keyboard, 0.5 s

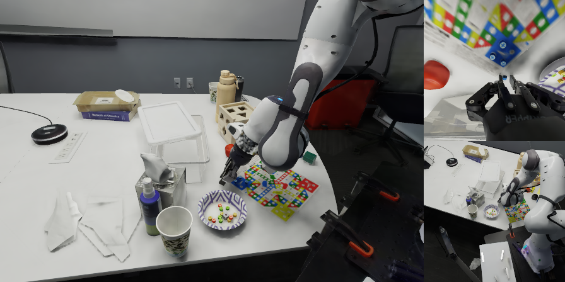R 62 569 604, -38 92 6, -15 0 -99, 25. Camera 590, 2 56 83, 100 -4 0

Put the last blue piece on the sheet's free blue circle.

> r1
